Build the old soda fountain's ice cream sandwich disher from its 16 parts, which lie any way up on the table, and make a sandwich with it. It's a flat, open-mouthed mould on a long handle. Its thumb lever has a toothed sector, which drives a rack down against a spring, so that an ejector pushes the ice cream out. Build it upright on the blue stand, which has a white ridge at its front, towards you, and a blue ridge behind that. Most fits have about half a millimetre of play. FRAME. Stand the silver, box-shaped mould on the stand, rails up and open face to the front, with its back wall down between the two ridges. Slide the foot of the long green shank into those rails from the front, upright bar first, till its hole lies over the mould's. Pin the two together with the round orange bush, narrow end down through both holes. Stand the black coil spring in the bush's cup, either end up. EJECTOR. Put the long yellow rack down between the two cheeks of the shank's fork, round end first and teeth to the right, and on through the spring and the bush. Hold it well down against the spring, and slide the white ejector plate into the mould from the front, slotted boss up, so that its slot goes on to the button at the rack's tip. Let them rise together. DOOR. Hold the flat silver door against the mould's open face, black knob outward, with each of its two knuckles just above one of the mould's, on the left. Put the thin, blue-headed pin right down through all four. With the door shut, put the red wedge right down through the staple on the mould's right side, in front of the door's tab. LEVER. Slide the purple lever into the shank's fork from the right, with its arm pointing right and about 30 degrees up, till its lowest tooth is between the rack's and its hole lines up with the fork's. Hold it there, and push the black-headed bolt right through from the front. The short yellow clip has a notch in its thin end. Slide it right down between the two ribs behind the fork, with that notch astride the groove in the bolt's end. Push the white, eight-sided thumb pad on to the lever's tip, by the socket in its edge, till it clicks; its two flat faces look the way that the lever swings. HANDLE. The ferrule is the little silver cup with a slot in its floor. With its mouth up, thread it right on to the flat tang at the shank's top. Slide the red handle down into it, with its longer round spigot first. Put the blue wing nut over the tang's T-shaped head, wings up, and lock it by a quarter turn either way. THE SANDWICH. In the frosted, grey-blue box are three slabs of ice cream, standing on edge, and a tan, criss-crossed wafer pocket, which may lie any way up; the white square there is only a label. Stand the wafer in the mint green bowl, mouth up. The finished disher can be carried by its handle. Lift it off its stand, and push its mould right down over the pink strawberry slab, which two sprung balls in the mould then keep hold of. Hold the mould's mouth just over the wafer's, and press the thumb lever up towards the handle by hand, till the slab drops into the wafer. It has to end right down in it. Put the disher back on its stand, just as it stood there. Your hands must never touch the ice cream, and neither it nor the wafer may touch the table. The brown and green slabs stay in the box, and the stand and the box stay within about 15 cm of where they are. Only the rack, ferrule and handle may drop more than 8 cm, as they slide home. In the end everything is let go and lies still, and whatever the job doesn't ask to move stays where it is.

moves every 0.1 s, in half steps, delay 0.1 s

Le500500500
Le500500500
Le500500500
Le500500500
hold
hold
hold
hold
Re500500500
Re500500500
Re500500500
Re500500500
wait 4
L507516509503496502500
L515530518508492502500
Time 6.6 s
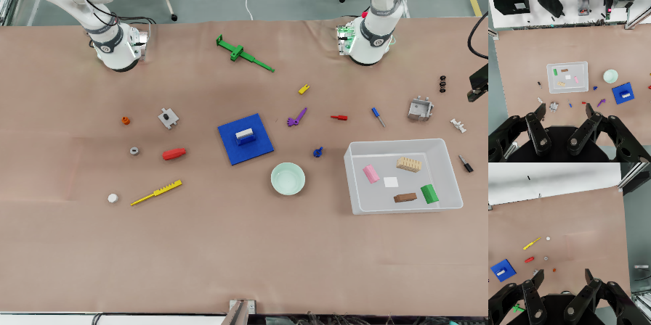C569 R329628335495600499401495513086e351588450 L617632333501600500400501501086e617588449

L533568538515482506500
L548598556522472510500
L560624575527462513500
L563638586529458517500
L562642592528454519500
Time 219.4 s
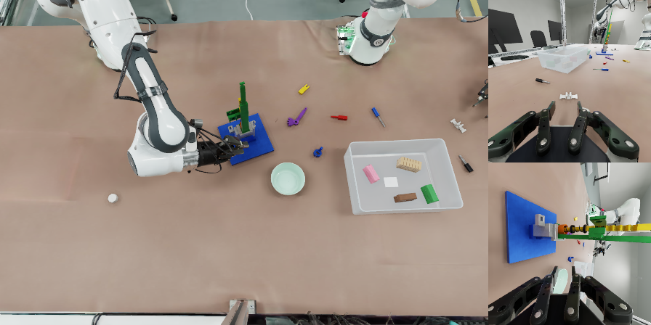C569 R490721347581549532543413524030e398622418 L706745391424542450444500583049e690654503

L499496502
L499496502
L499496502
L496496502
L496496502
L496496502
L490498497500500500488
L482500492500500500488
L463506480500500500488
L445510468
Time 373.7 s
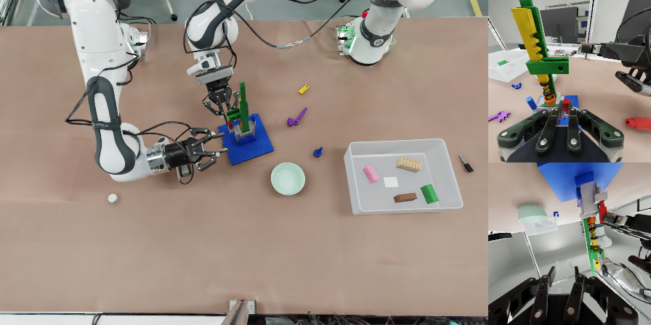C569 R476703344597491523476483596043e395626412 L477729372530551419406500465012e552623446

L500518504500498500490
L500520504
L500522504498498499490
L500522504
L500522504497498498490
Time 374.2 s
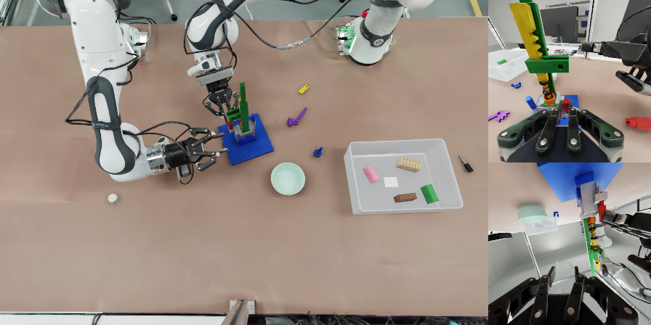C569 R476703344597491523476483596043e395626412 L477729373530550419406499465012e552624446

L501522503
L499522502
L499522502
L499522502
L499522502
L499522502
L499522502
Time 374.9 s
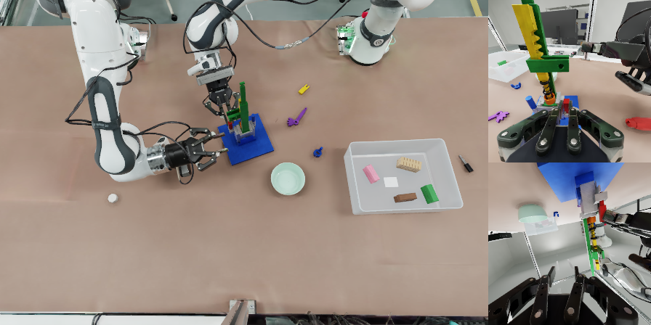C569 R476703344597491523476483596043e395626412 L477729373530549418406499465012e551624446

L499522502
L499522502
L499522502
L499522502
L499522502
L499522502
L499514502
L500506500
L500498500
L500490500
L500486500
L500482500
L500482500
L500484500
L500484500
L500484500
L500484500
L500484500
L500484500
L500484500
L500484500
L500486500
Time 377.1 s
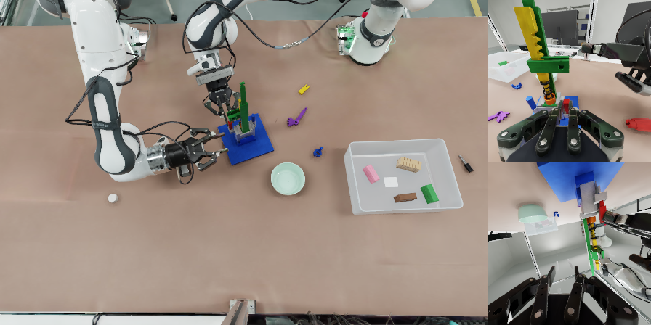C569 R476703344597491523476483596043e395626412 L477728373531549418407499464012e551624446

L499492502
hold
hold
L499504502
L499504502
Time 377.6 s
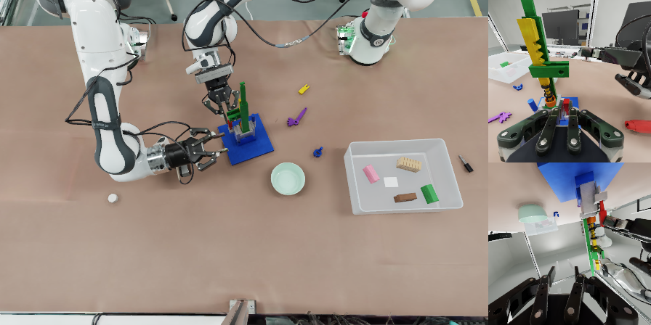C569 R476703344597491523476483596043e395626412 L477726373531549419407500464012e552623446

L499506502
L499506502
L499506502
L499506502
L499506502
L499506502
L499506502
L499506502502502501490
L499506502504502500490
L499508502506502501490
L501508503508502502490
L501508503510500503490
L501506503510500503490
L501506503510500503490
L500506504507500504490
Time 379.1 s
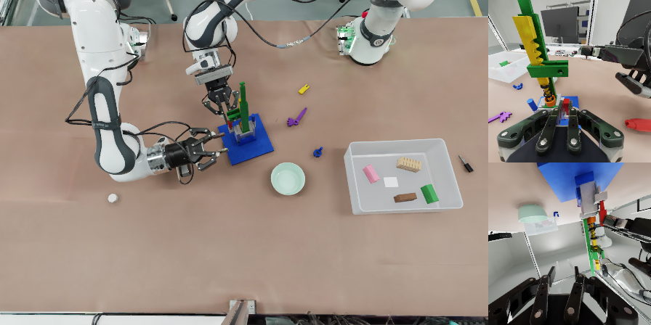C569 R476703344597491523476483596043e395626412 L477727372531552420407501464012e552623446

L500506504505502503490
L500506504
L500506504
L500506504
L500506504
L500506504
L500504504
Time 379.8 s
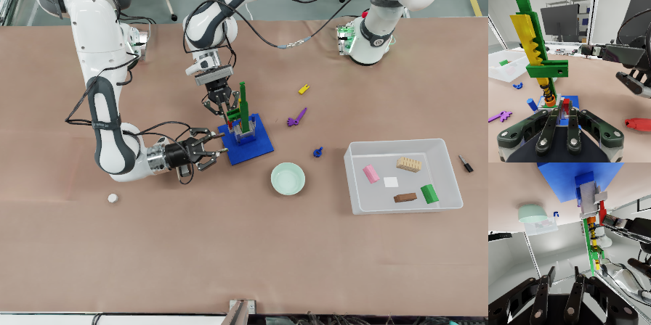C569 R476703344597491523476483596043e395626412 L477727372531553421407501464012e553623445

L500502504
hold
hold
hold
hold
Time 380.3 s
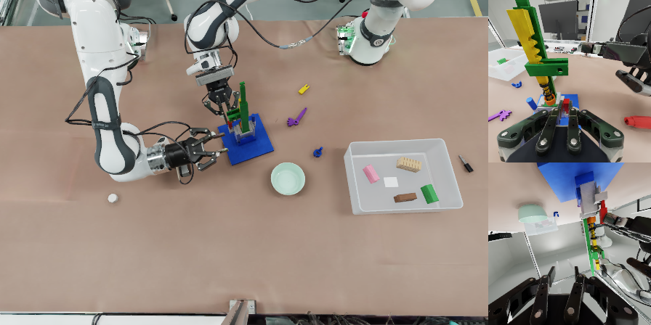C569 R476703344597491523476483596043e395626412 L477728373530554422406500465012e553622445

hold
L502500501
L502502501
L502506501
L502510501
L502516501
L502520501
L502522501
L502524501494498499490
L502526501492498498490
L500528500490498497490
L500528500490498497490
L500526500489498496490
L500524500489498496490
L500520500490498497490
L500518500490498497490
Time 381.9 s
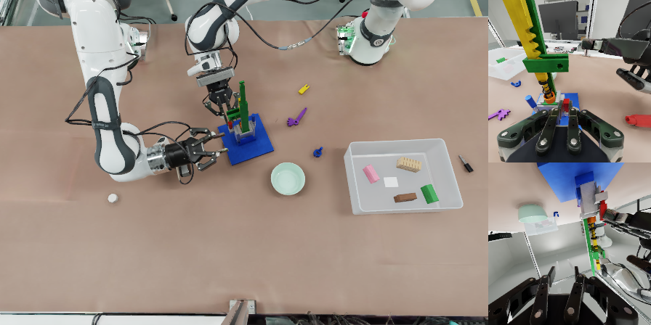C569 R476703344597491523476483596043e395626412 L477730373530554421406500465012e553623445

L500516500490498497490
L500516500490498497490
L500516500490498497490
L500516500490498497490
L500516500490498497490
L498514499490498497490
L499510497495498497490
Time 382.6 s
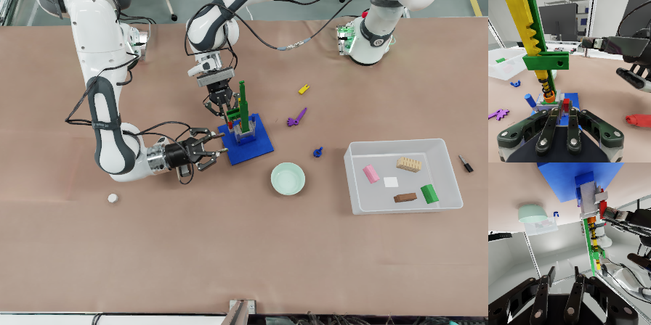C569 R476703344597491523476483596043e395626412 L477731373530551419406500465012e552624445

L499506497
L499504497
hold
hold
hold
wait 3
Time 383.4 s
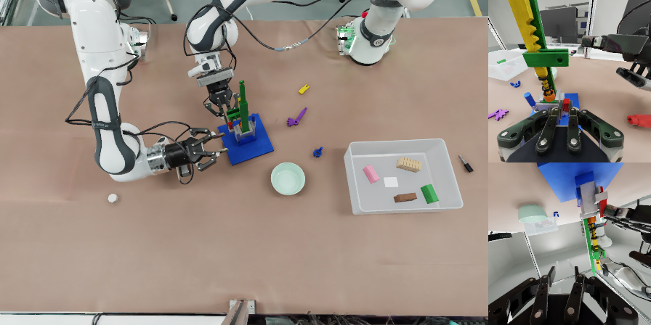C569 R476703344597491523476483596043e395626412 L477732373530550419406500465012e551625446

hold
hold
hold
hold
L501502498500500500514
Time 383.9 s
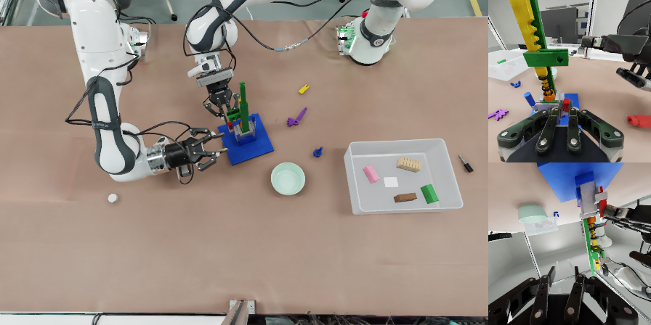C569 R476703344597491523476483596043e395626412 L477732373531549419406500465012e550626446

L500500500500500500514
L500500500500500500514
L500500500500500500507
L500494500
L498490499
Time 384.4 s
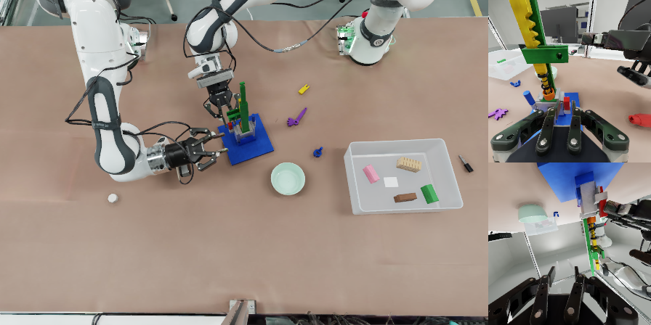C569 R476703344597491523476483596043e395626412 L477733373531549419406501465026e550627446

L498486499
L500486500
L500486500
L500486500
L500486500
L500488500
L500488500
L502488501
L502488501
L501486505
L499484509
L498476522503500499500
L499468534505500496500
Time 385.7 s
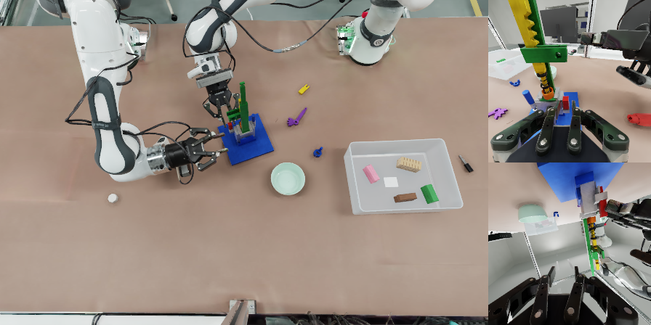C569 R476703344597491523476483596043e395626412 L476733374530550419406500465026e550627446

L510462546514502488500
L523456551523504481500
L540454551533508475500
L557454550541510473500
L578460548548512470507
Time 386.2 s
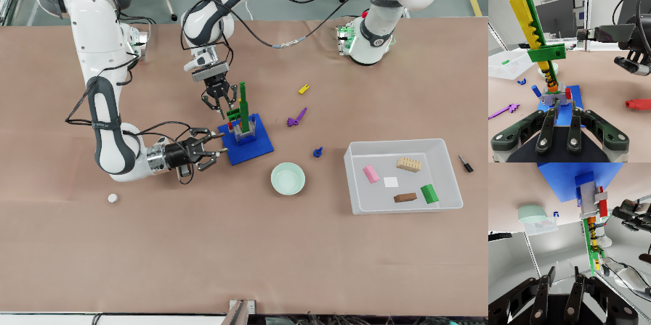C569 R476703344597491523476483596043e395626412 L475731383533558426406514469026e552623447

L595466547552514470507
L611474549556518472510
L617480553558522476500
L629488557562526481507
L641492560565528485500
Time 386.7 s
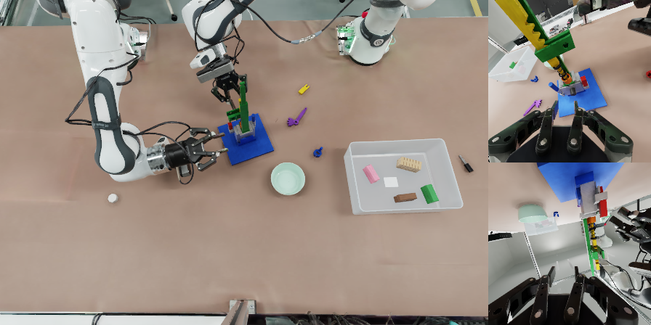C569 R476703344597491523476483596043e395626412 L488730392539575446409538487036e562613443

L650496556563530491509
L657498553560530496505
L658500547556530503508
L657502541552530507500
L655504533546532513505
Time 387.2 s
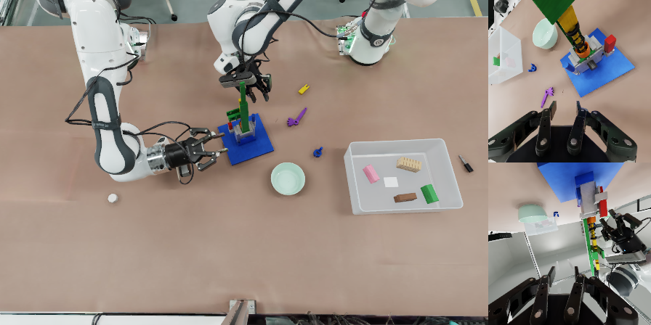C569 R476703344597491523476483596043e395626412 L509734400534591475410539520048e579601442

L653506527543532518500
L649506516535532523500
L644504508529530526500
L629500497521528527500
L618498493514526527500
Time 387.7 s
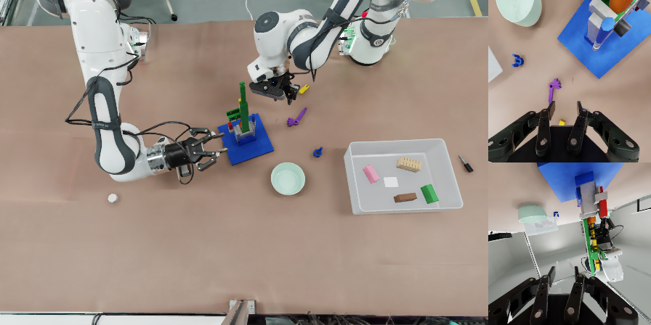C569 R476703344597491523476483596043e395626412 L529738401517599497412516545050e593593446

L599494489506522522500
L584492487501518519500
L567488493498512515500
L556486496496510511500
L547484500495508509500
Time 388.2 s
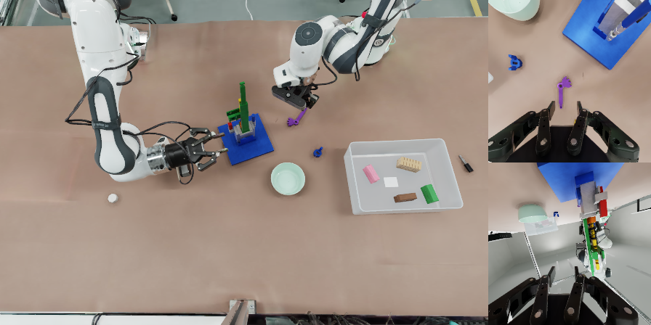C569 R476703344597491523476483596043e395626412 L539740397503600501416502555050e600590449

L544484500494506506500
L542484504495504504500
L539486504496504502500
L538486506
L536486505
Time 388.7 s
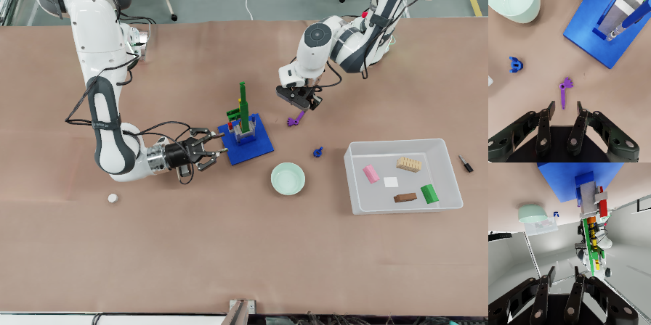C569 R476703344597491523476483596043e395626412 L540740396501600502418500557050e601589450

L535486507
L535486507
L535486507
L535486507
L533486508
